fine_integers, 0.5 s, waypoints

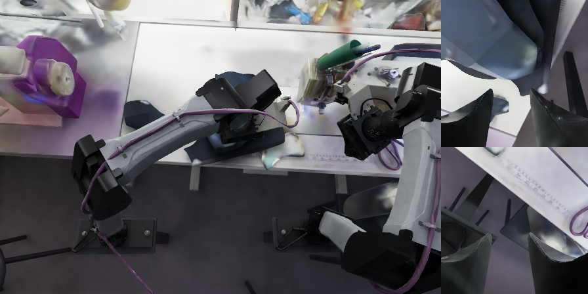R 193 -339 194, 25 19 -95, 58 -82 -1, 41. L 259 -37 154, 27 -19 -94, -96 -17 -24, 41. Camera -26 -10 818, 33 -1 -94, -1 -100 0
19269,-33930,19441,-28624,-9057,-4500,4150,25869,-3726,15449,-23228,19974,-5159,4086

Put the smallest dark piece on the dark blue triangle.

19449,-32992,19281,-28673,-8876,-4414,4186,26096,-2808,16342,-23403,19793,-5489,4216
